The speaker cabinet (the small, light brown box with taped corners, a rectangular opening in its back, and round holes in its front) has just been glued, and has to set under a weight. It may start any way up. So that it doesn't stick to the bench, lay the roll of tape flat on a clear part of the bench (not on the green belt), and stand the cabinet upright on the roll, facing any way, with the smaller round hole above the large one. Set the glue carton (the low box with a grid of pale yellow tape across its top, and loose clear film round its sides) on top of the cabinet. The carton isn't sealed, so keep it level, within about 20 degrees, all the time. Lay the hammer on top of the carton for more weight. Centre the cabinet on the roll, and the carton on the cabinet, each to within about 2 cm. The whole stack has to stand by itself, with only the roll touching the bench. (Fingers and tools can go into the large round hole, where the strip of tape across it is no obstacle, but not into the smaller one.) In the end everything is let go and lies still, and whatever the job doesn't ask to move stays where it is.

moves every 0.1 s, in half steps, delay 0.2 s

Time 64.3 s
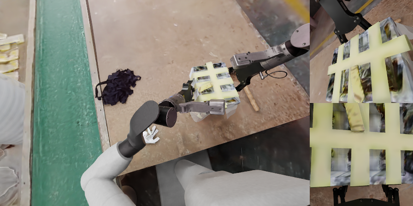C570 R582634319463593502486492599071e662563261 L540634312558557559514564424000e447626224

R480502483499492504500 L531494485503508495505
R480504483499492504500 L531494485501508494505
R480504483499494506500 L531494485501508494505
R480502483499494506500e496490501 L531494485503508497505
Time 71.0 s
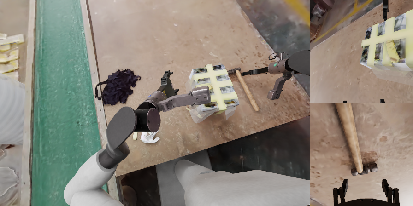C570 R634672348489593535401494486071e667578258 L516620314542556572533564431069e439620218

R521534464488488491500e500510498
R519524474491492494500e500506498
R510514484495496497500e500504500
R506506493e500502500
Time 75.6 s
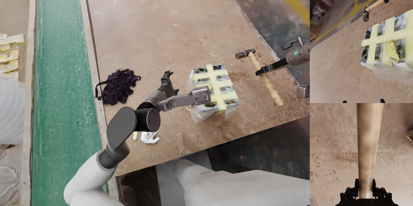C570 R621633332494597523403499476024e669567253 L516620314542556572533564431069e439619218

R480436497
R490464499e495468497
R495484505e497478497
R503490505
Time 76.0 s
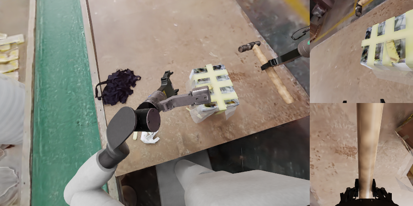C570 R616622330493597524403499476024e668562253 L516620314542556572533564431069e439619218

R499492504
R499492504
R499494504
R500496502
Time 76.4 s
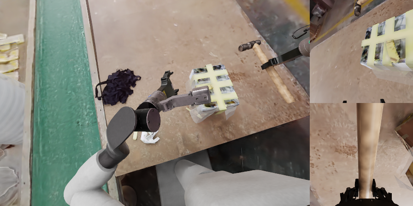C570 R617622330494597524403500476024e668559252 L516620314542556572533564431069e439619218

R500496502
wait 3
R463492493502494500490e492490508
R378480467503482503490e473464526
R301476421503468505490e449436541
R290490377500462500490e434420541
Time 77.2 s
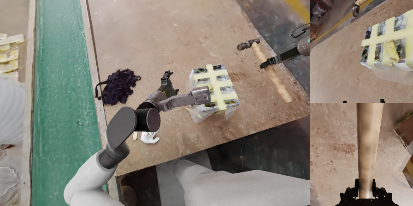C570 R606619328491596526404499472024e664555255 L516620314542556572533564431069e439619218

R340510365498468493490e433424530
R414518400498480491490e452448517
R473510458499492496490e481478503
R498504493
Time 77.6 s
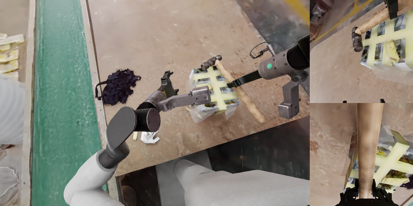C570 R572619304487597523412500452024e654544261 L516620314542556572533564431069e439619218

hold
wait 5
R502506500
R504510501
R502514499
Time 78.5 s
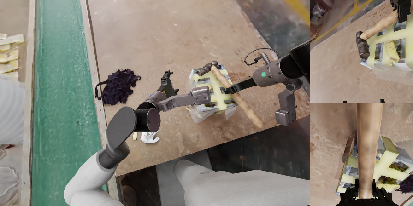C570 R572620304487597523413500452024e652542261 L516620314542556572533564431069e439619218

R503514497
R503514497500500498490
R501512496e496492499
R501510496e497492497
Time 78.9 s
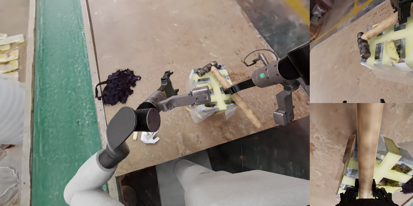C570 R572622304488596523412500452024e653542262 L516620314542556572533564431069e439619218

R502508499
R500508500
R499510496
R501512496
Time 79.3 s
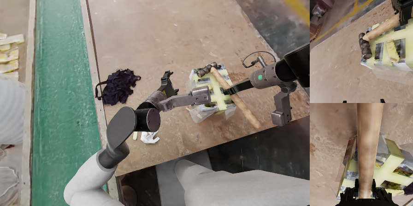C570 R572623304488596523412501452024e652542262 L516620314542556572533564431069e439619218

R501510496
R501510496
R500510498
R501510496
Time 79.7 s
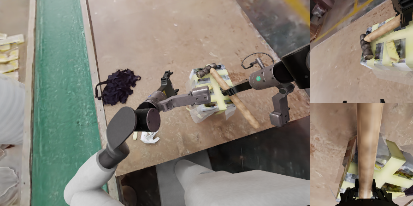C570 R572625304488596524412501452024e652543262 L516620314542556572533564431069e439619218

R501510496
R501508496
R501506496
R501504496
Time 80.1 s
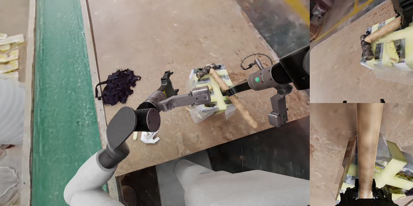C570 R572626304488596524412501452024e652543263 L516620314542556572533564431069e439619218

R501504496
R501506496
R501504496
R501504496
R501504496
R502500499498498500537
R502496500498498500537
R501494502500500500530
R500494500500500500511
R503476495
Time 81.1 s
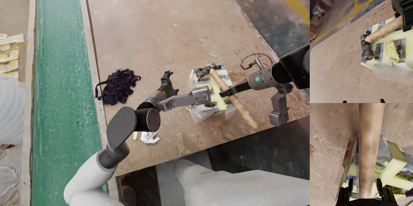C570 R572626304488597523413501451058e652543262 L516620314542556572533564431069e439619218

R506456491
R506434491502500500505
R507422489502502500505
R506420493504502501510
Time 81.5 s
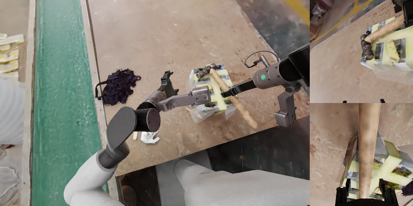C570 R574619302488597522413500451061e653540259 L516620314542556572533564431069e439619218

R505424497504500501508
R502454500502500500505e498474477
R499484504e495484486
hold
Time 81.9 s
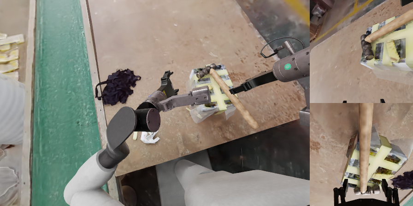C570 R574605301488597523412500452070e654536254 L516620314542556572533564431069e439619218

hold
hold
hold
hold
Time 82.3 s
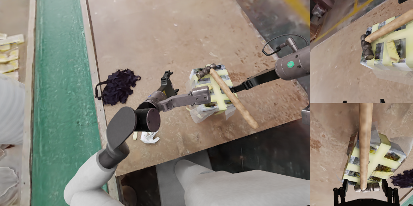C570 R574605301488597523412500452070e653534253 L516620314542556572533564431069e439619218

hold
hold
hold
hold
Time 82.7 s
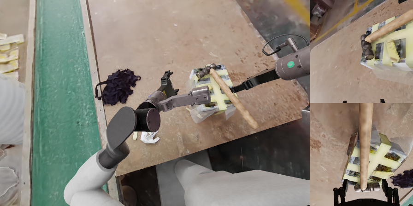C570 R574605301488597523412501452070e653534253 L516620314542556572533564431069e439619218

hold
hold
hold
hold
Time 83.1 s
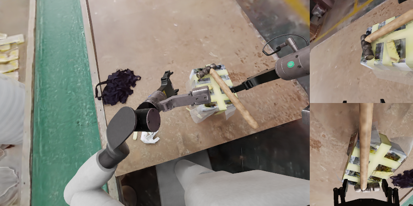C570 R574605301488597523412501452070e653534253 L516620314542556572533564431069e439619218

done
